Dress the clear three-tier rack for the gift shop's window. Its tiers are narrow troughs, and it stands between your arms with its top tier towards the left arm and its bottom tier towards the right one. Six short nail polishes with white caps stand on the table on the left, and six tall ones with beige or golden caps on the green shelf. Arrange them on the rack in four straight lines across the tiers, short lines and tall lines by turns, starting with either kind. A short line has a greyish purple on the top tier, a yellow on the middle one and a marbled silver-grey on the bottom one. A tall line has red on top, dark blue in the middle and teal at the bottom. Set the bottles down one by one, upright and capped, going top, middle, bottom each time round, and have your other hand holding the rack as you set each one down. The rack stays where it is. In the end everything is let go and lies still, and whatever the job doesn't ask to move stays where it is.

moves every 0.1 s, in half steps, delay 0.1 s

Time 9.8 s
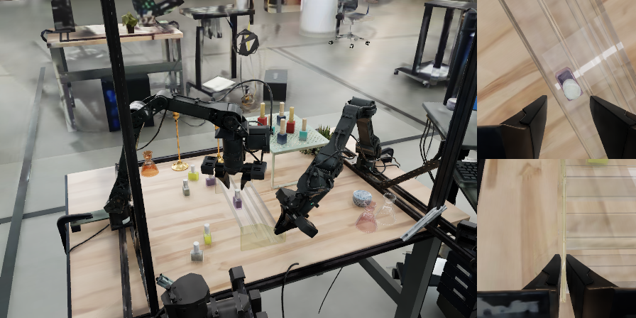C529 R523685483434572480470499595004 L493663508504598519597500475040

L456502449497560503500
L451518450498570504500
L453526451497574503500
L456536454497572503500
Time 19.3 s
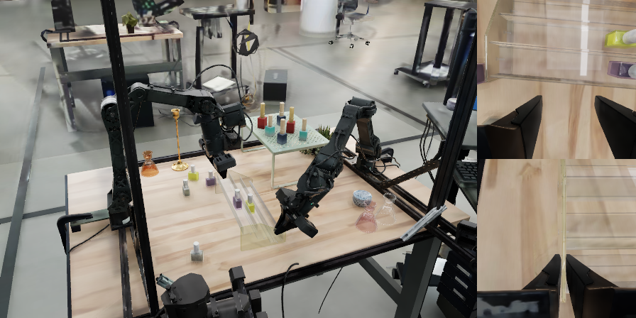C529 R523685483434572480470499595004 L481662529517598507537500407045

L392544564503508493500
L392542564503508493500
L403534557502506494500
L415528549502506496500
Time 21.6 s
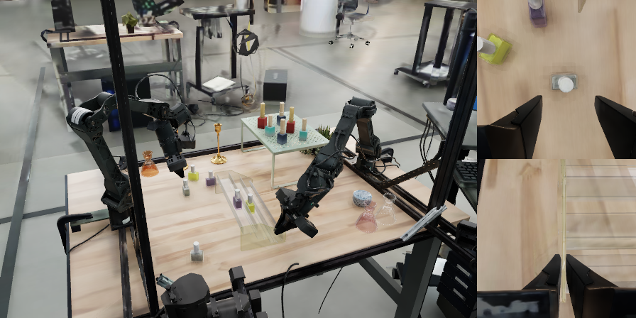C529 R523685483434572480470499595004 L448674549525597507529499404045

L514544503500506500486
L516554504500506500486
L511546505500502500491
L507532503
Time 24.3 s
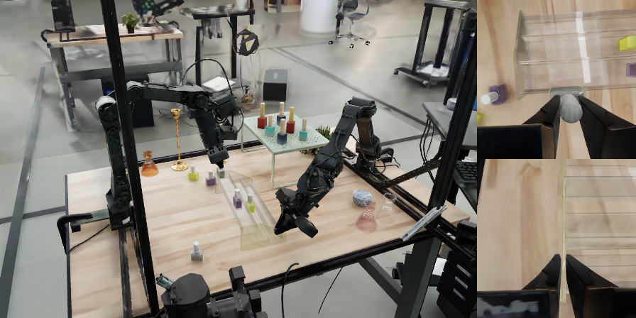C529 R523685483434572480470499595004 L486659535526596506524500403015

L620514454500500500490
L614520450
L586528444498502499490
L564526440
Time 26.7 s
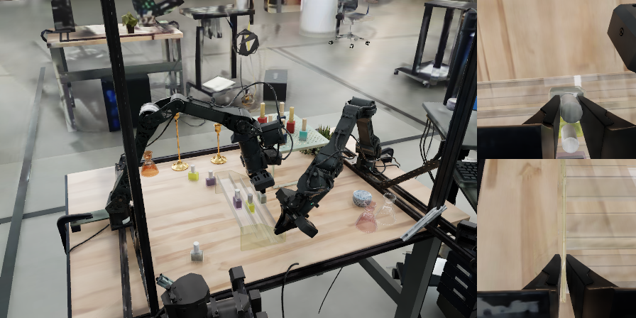C529 R523685483434572480470499595004 L516672517526596506523500403015

L500550500
L498544499
L500538500
L500526500
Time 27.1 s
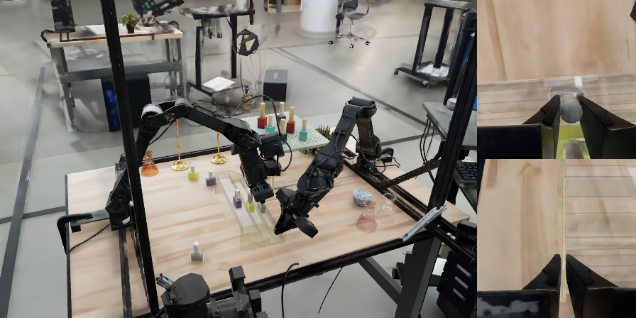C529 R523685483434572480470499595004 L516681517526596506523500403015

L500518500
L500510500
L500504500
hold
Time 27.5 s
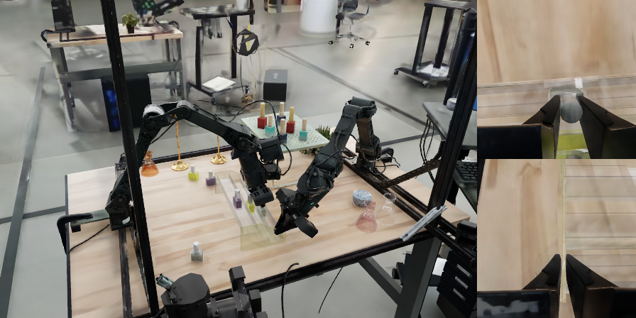C529 R523685483434572480470499595004 L516684516526596506523500403015

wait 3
L498504499
hold
hold
L498502499499500502517
L498502499499500502517
L500502500500500500515
L502494501
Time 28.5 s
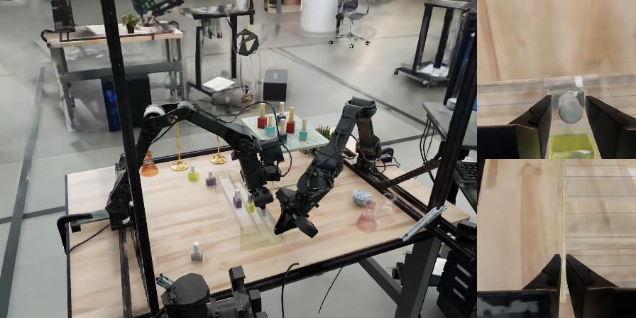C529 R523685483434572480470499595004 L515685516525597506523500403030

L500484500
L497474501
L493450501
L488434502
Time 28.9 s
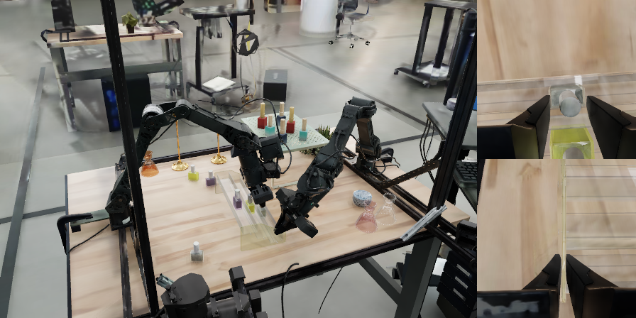C529 R523685483434572480470499595004 L515681516526597506523500403031

R501500498500500500523 L478432511502500494500
R498498499500500500523 L470442520503498493500
R500500500500500500517 L458458539502498490500
L447470554502496490500
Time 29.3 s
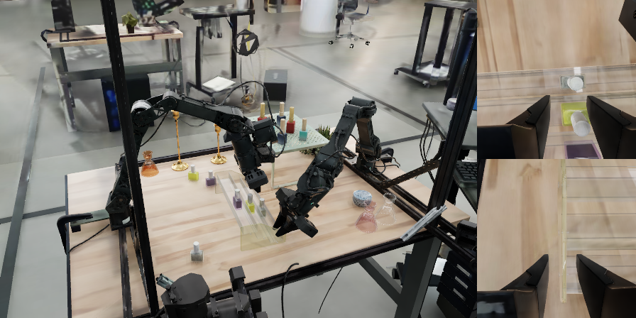C529 R523685483434572480470500595024 L510669520529595507524500403031

R510490502 L429486572503496486500
R516478504 L417490581505496483500
R530454512500500500516 L409498586505496483500
R542438519500502500516 L407500583507496483500
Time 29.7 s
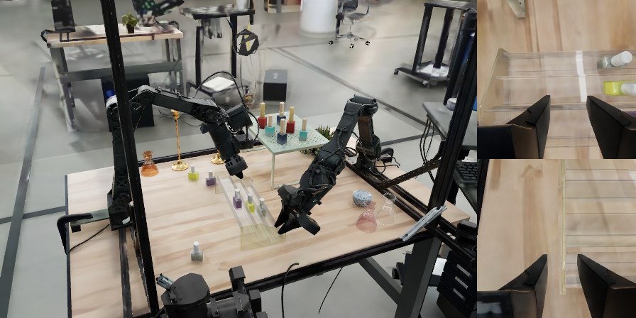C529 R525682484434572480470499595028 L496665534538592510527500404031

R546426545500506500514 L418500572505496487500
R542420565500512500506 L428498564505498489500
R534422590501516498500 L451496545503500493500
R526422604500518500500 L468498530
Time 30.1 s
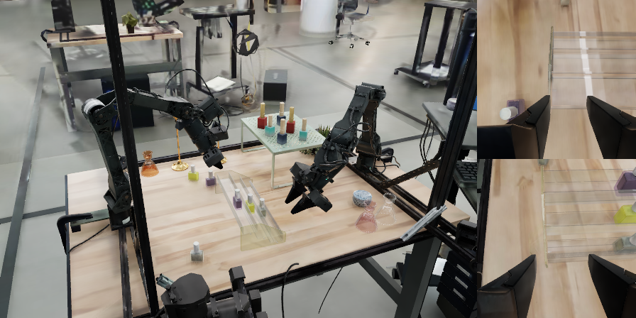C529 R534666493433572483475499597045 L480665548546588514530500405031

R520428614500522500500 L487498512
R516434619500524500500 L497498503
R512438624500526500500
R507440624500528500500
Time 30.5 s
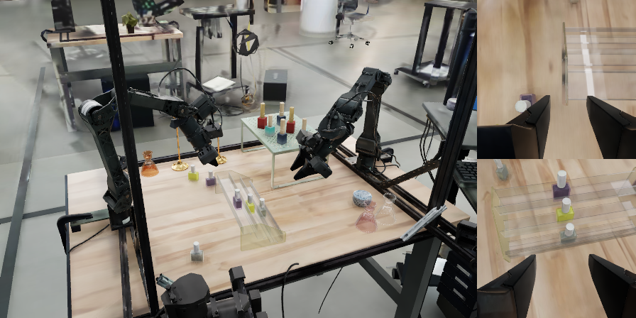C529 R538651516431572494490499600045 L477665551547587514530500405031

R505442623500528500500
R504444627500528500500
R499448627500528500500
R497450628500530500500
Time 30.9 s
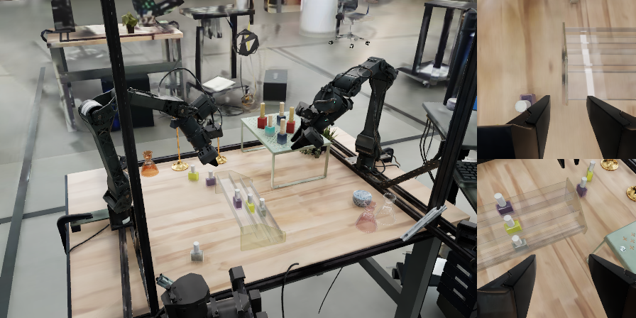C529 R538639541431572507510499600045 L477665551547587514530500405031

R492456631500528500500
R487460631500528500500
R478470632500526500500
R475474630500524500500
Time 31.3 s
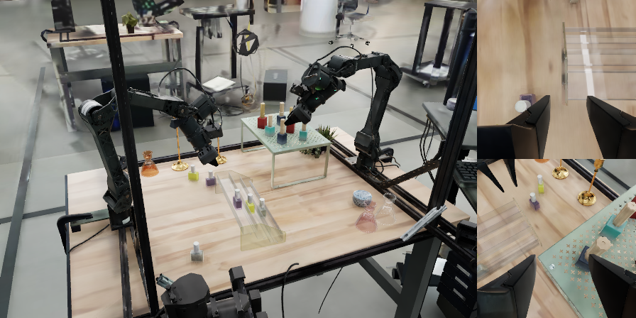C529 R536631567434572521530500595045 L477665551547587514530500404031

R469480632502520501500
R466484631502518501500
R465490617502514501500
R467492601500510500500
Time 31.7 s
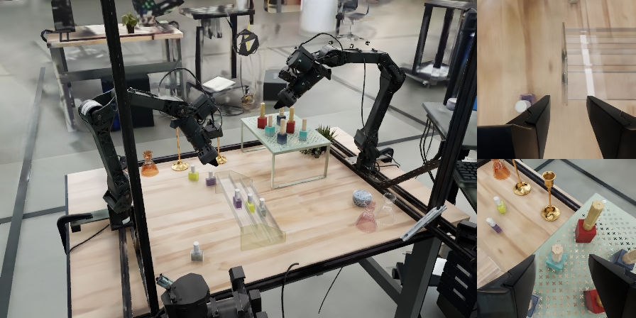C529 R530627593437572530543499590045 L477665551547587514530500404031

R476496568
R485498546500504500500
R493500521
R497500507
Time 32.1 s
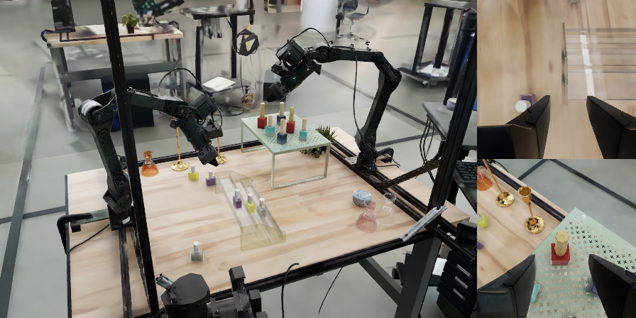C529 R526627605439572532547500588045 L477665551547587514530500404031

hold
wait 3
R494508504 L509514504500500500492
R487516505 L519530506498500499492
R477532510500504500487 L527548509498500499495
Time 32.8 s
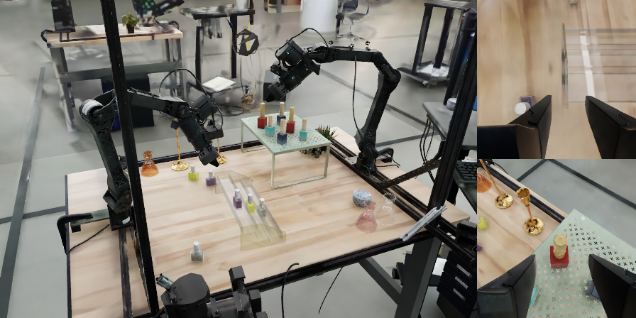C529 R525628606439572532547500588045 L478666551547587514529500404027

R470544516500508500487 L530554510
R471542518500506500491 L525544508
R474534515 L517532507
R483524510 L509516504
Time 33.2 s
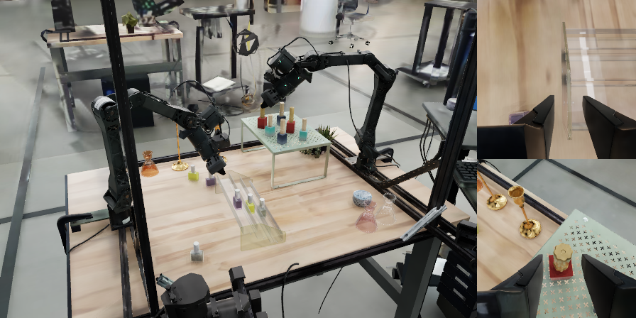C529 R520635609440572534550500587032 L484675553547587513529499404024

R486520507 L502506501
R494510504502502501468 L498502499500500500476
R497504501500500500468 L500502500500500500476
R500500500500500500481 L500502500500500500487
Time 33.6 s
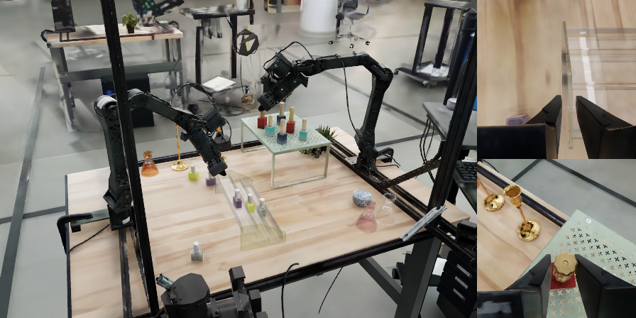C529 R517639610440572535550500587018 L484677553547587514529499404008

R500500500500500500483
R500500500500500500483
R500498500500500500483
R500498500
R500500500
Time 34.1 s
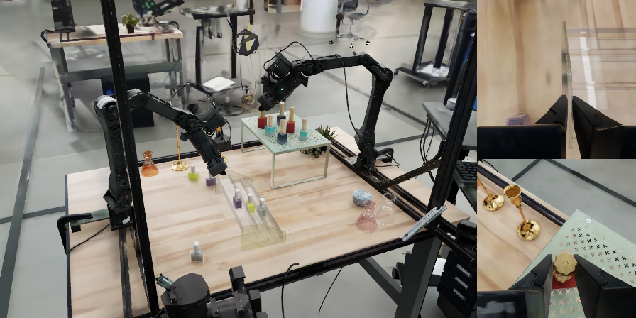C529 R517639610440572535550500587017 L484677553547587514529499404004

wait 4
R500486500
R500472500
R497458490500498500490
R493452480500496500490
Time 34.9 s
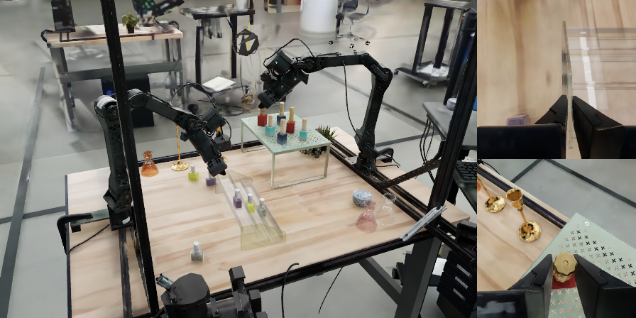C529 R517635610440572534550500587017 L484677553547587514529499404004

R483456456499494502490
R476464438499492502490
R467480406500486500490
R462490387500480500490
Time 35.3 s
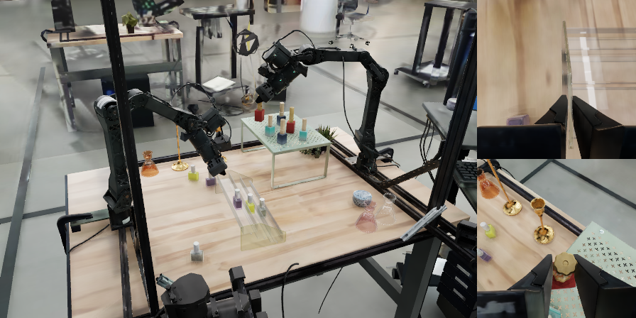C529 R513628600438572531545500589017 L484677553548587514529499404004

R463504374500476500490
R470512373500474500490
R482520371500472500490
R492522367499470502490
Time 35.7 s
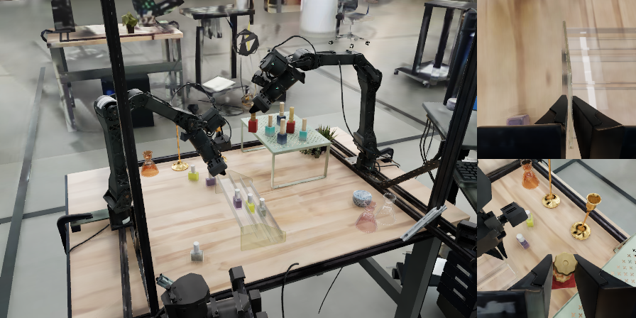C529 R507629575434572520529500596017 L484677553548587514529499404004

R504528370500468500490
R514534372500468500490
R519536374502468501490
R521536375502470501490
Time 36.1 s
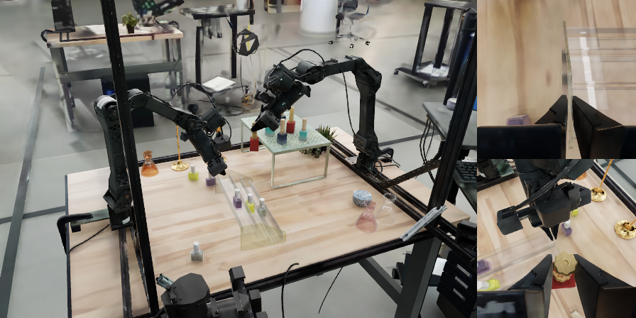C529 R508635549430572505508500600017 L484677553548587514529499404004

R519538374500470500490
R518540373500472500490
R511540375500476500490
R504538374500478500490
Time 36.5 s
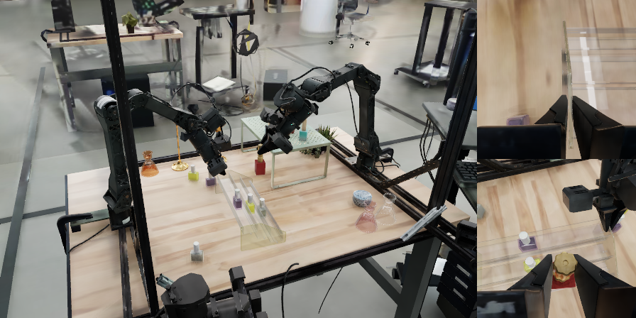C529 R512643524431572491488500599017 L484677553548587514529499404004

R500532390500484500490
R498528406500488500490
R497518434500494500490
R497512455500496500490
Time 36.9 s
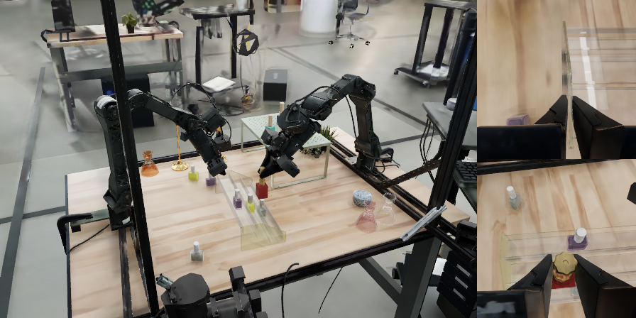C529 R512650503432572484477500597017 L484677553548587514529499404004

R498504480
R500500496
R500498500
hold
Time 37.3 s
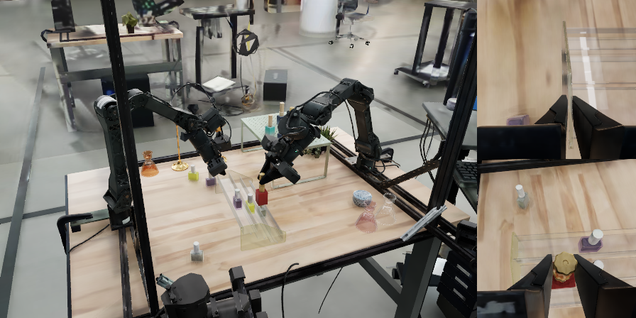C529 R512651499433572484476499597017 L484677553548587514529499404004

hold
R486500497
R474500494
R460500492
R454502490
R454504490
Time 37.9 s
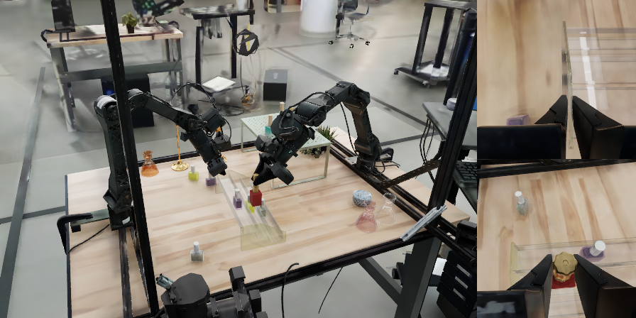C529 R506651498433572483476500597017 L484677553548587514529499404004

R456506491
R471522492
R481534494
R490542498
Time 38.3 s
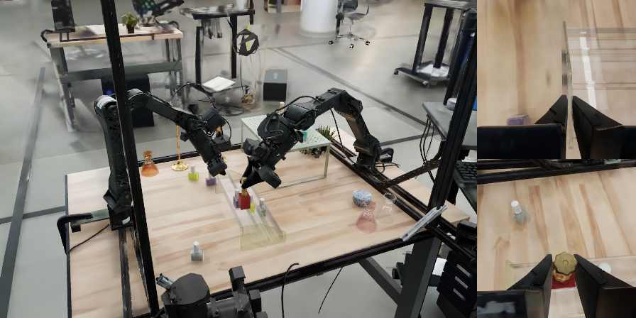C529 R498654497433572483476500597017 L484677553548587514529499404004

R496542498
R498530499
R500520500
R500508500
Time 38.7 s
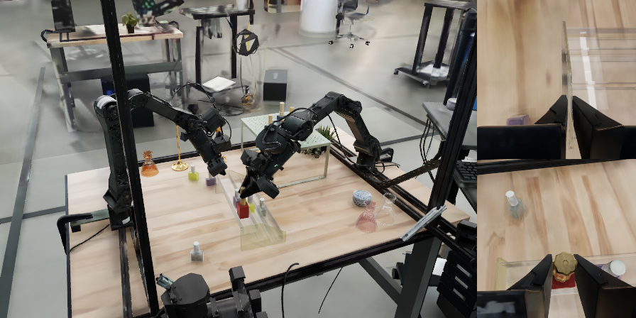C529 R498661496433572484476500597017 L484677553548587514529499404004

hold
hold
hold
R500500500500500500515
R500500500499500502515
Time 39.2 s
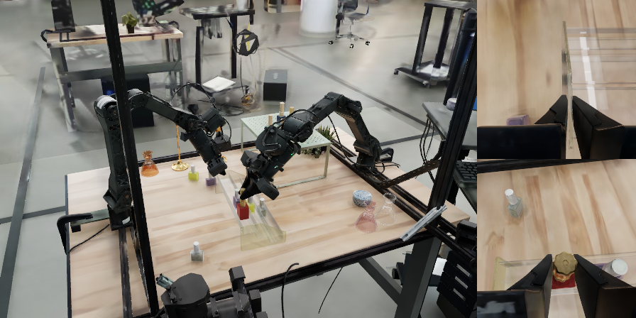C529 R498662496433572484476500597018 L484677553548587514529499404004

R500500500500500500513
hold
R506488500
R512478503
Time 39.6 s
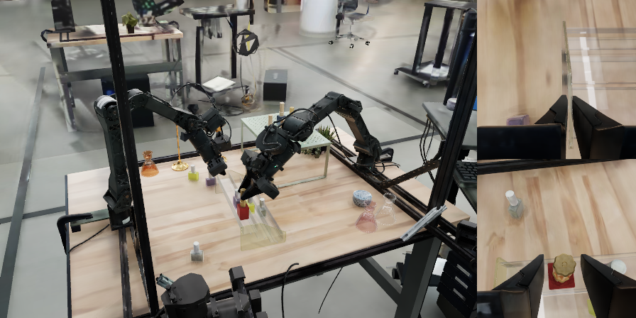C529 R498661496433572483476500597031 L484677553548587514529499404004

R514470503
R513466505
R519470523500500500515
R523472538500498500515
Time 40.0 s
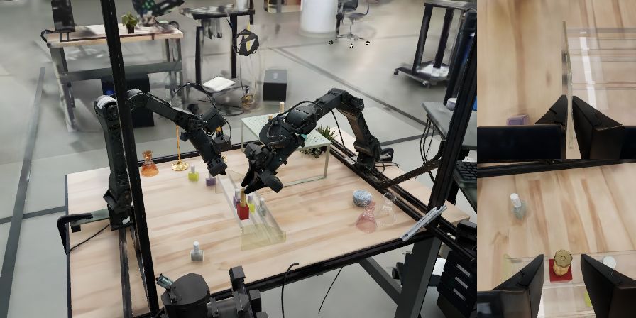C529 R501656497433572483475500597034 L484677553548587514529499404004

R534472566501494498509
R543466585502490496500
R551460601502484494500
R555460607502482494500
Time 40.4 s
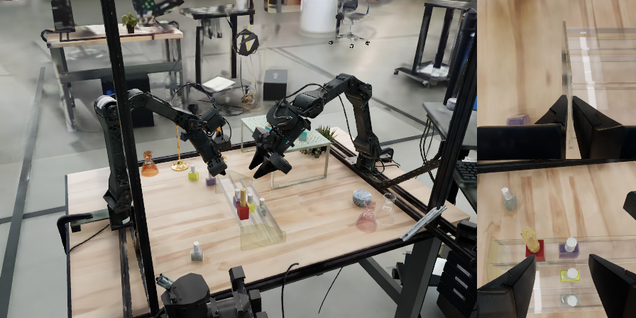C529 R508649511435573480471500596045 L484677553548587514529499404004

R554460611505480493500
R556464612505476493500
R553466613505476493500
R552468616508476492500
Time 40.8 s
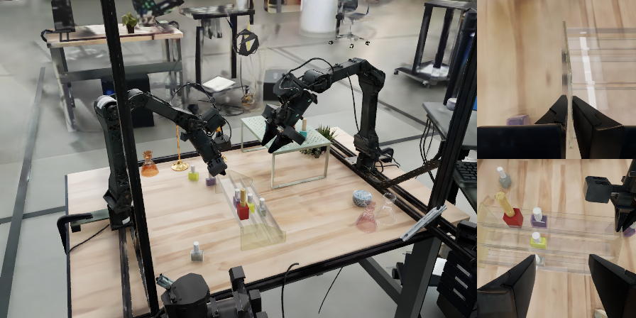C529 R519640533442577472457500590045 L484677553548587514529499404004

R552470616508478492500
R553474619507478494500
R554478615505478493500
R554478615507480494500
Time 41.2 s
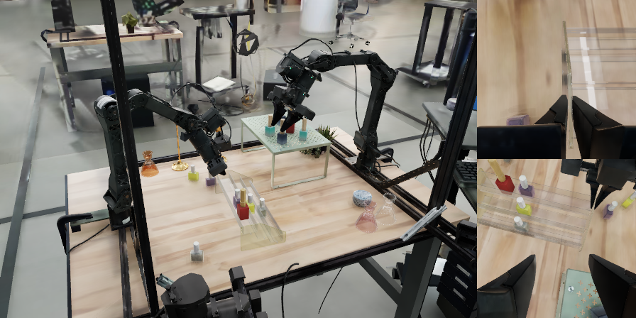C529 R529633557451580466444501583045 L484677553548587514529499404004

R550480600506486496500
R544482587503490497500
R531488560
R520492541
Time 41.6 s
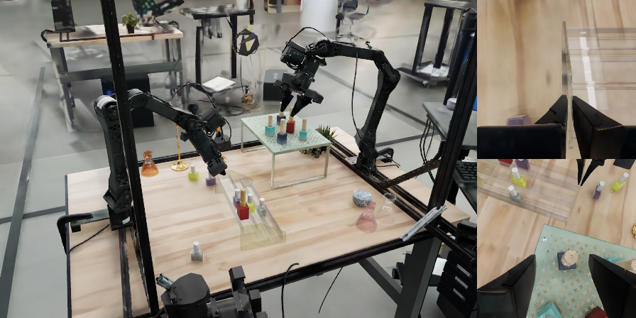C529 R538629576456582463437501577045 L484677553548587514529499404004

R510496517
R504498506
hold
hold
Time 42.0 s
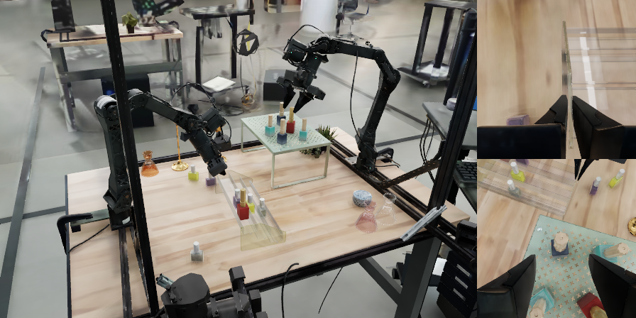C529 R540628579457582463436501577045 L484677553548587514529499404004

hold
R495510496
R490520494
R484538487500496500500
R478550485
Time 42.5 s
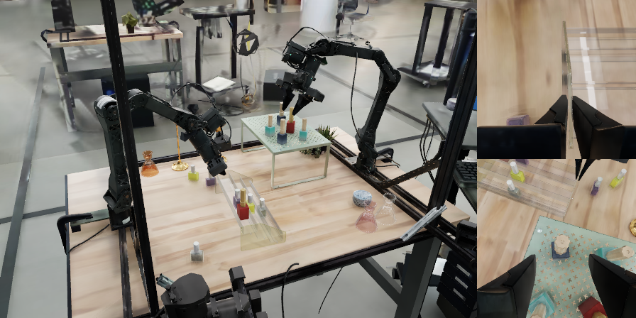C529 R539631578457582463436501577045 L484677553548587514529499404004

R479548483502496501486
R482540486502498501486
R487530490500500500491
R490522492
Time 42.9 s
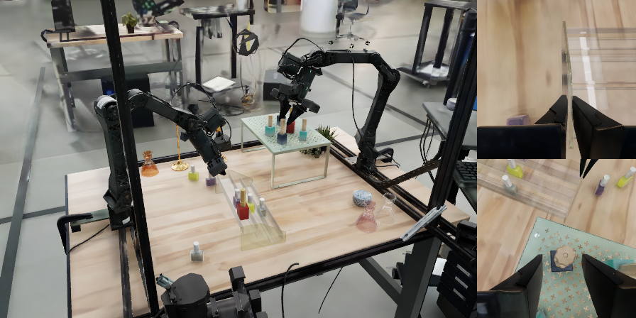C529 R535639575457582463434500575032 L484677553548587514529499404004

R495512496500500500468
R498506499500500500468
R500502500500500500481
R500500500500500500483
